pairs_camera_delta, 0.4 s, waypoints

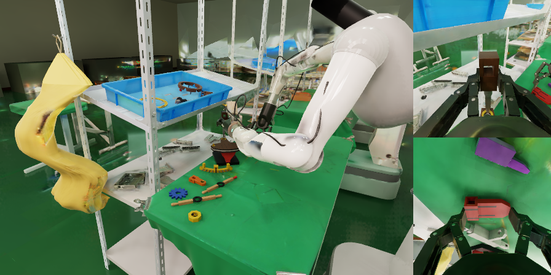R 287 25 1449, -36 93 9, 73 34 -59, 72. L 89 -93 1232, -14 -27 95, 99 -5 13, 28. Camera 551, 0 -94 -35

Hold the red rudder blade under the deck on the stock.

R: position x=+1 y=-8 z=-4 rotation rx=+0.0 ry=-0.1 rz=-0.3 grip=-13 | L: position x=+0 y=+0 z=+0 grip=-13
